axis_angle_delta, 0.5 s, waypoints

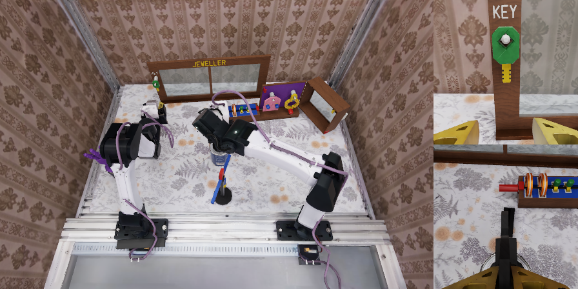R 303 5 261, 75 10 -66, 14 -99 1, 6. L 520 298 125, 100 6 5, 6 -100 1, 35. Camera -172 -22 947, 50 4 -86, 2 -100 -4

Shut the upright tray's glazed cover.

right position: 0.2 0.1 -0.6; rotation: 0.66 -0.61 -0.43 1.1; gripper: 0.0
left position: 0.0 0.0 0.0; rotation: 0.84 -0.19 -0.50 0.1; gripper: 3.4
